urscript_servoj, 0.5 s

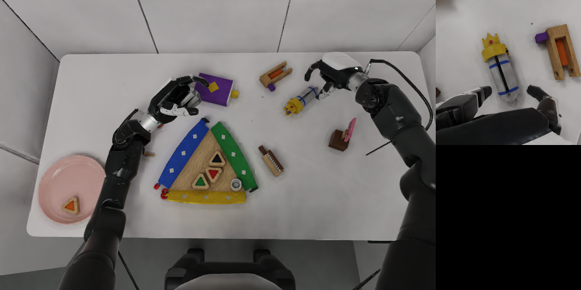R joints -53 -41 64 49 5 -11 14, 587 -270 49, -15 34 -93, 94 34 -2, 55, tips -13 114 173, -11 192 169, -14 119 104, -35 126 109, -55 129 107. L joints -31 16 -14 36 -43 -5 -46, 487 52 201, -40 -80 44, 91 -37 15, 57, tips 4 111 177, 2 191 172, 10 120 106, 31 124 110, 49 127 105. Camera 150 -7 849, 32 2 -95, -2 -100 -3
servoj([-0.9194, -0.7082, 1.1203, 0.8467, 0.0849, -0.1915, 0.2382]) # right
rq_move(110) # right
set_thumb([-0.013, 0.114, 0.173]) # right
set_index([-0.011, 0.192, 0.169]) # right
set_middle([-0.014, 0.119, 0.104]) # right
set_ring([-0.035, 0.126, 0.109]) # right
set_little([-0.055, 0.129, 0.107]) # right
servoj([-0.5494, 0.2732, -0.2409, 0.6302, -0.7565, -0.0909, -0.8058]) # left
rq_move(103) # left
set_thumb([0.004, 0.111, 0.177]) # left
set_index([0.002, 0.191, 0.172]) # left
set_middle([0.010, 0.120, 0.106]) # left
set_ring([0.031, 0.124, 0.110]) # left
set_little([0.049, 0.127, 0.105]) # left

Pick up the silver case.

servoj([-0.9020, -0.6731, 1.1258, 0.9198, 0.0686, -0.2309, 0.2153]) # right
rq_move(93) # right
set_thumb([-0.013, 0.115, 0.173]) # right
set_index([-0.011, 0.191, 0.169]) # right
rq_move(88) # left
set_index([0.002, 0.190, 0.172]) # left
